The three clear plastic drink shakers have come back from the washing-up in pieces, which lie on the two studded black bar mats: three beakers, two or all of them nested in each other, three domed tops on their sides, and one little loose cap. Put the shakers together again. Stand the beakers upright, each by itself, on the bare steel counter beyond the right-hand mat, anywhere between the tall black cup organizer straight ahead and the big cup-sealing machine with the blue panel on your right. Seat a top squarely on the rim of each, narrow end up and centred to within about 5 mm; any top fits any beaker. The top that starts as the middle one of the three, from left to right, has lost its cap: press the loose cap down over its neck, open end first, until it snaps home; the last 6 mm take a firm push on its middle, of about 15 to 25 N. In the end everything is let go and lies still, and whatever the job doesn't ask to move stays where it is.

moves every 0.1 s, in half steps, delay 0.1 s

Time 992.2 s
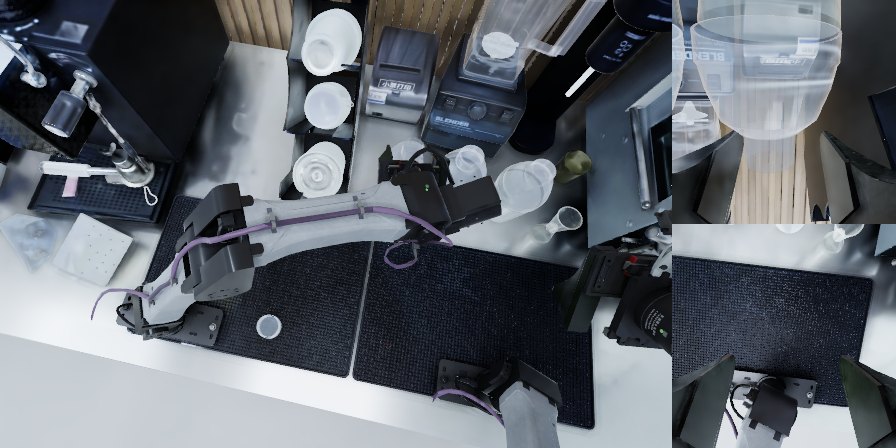C572 R581616267505577564600500491086 L530641332501564577400501500062

L532452441493494461500
L532482443486490454506
L526508451480488455506
L520520454477484453506
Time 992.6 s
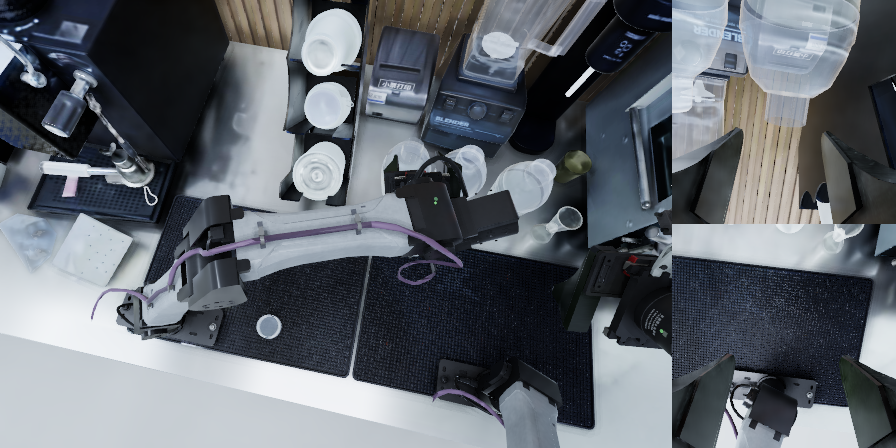C572 R581616267505577564600500491086 L534636324508566575401515498065

L518524454475484454500
L513528451475482454500
L515526450473482452500
L511522451473480452500
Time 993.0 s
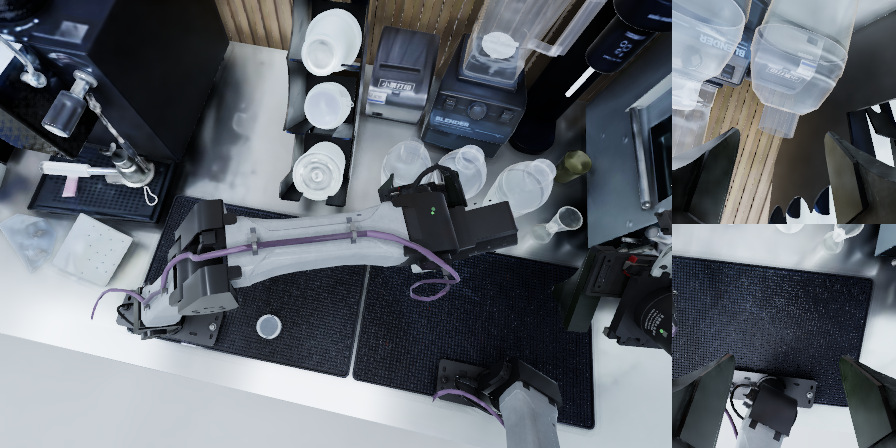C572 R581616267505577564600500491086 L533639318514572568405530487069

L510516453473478452500
L506512456475476452505
L504510457475476452505
L498506458473474454505
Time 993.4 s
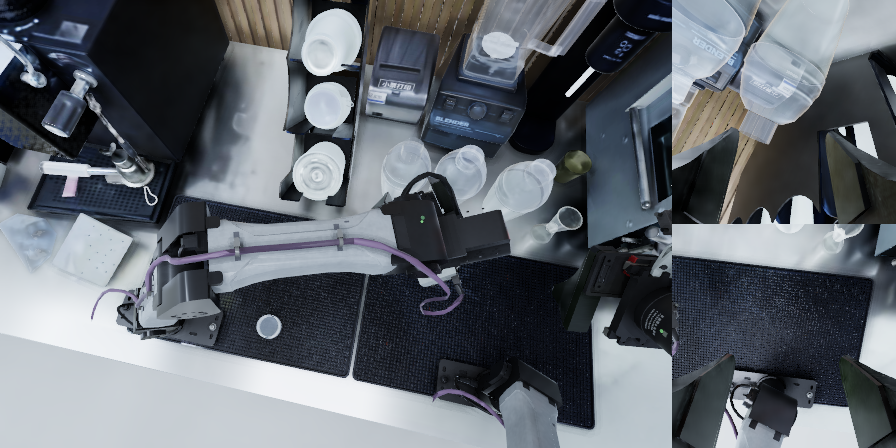C572 R581616267505577564600500491086 L531641312519577561414543473072

L495502460473474454500
R513492526509504494500 L493498463474472456500
R528486552518508489500 L492498465476474460500
R531484557518508489500 L501500471480478467500
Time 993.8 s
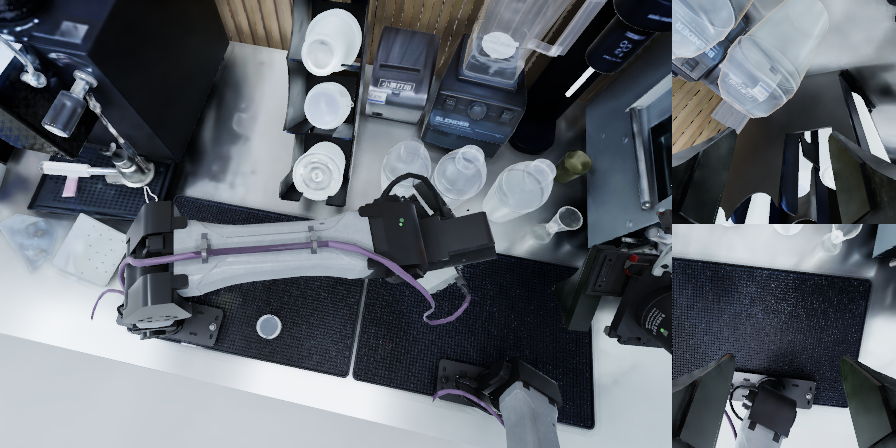C572 R582615268507575565600499490086 L526641308524579556427553457075

R513498573519504494495 L500500476482480471500
R495508582520498498495 L498502476483480473500
R481516595522494500500 L490500477483480473500
R489508573518500499500 L499498482486484476500
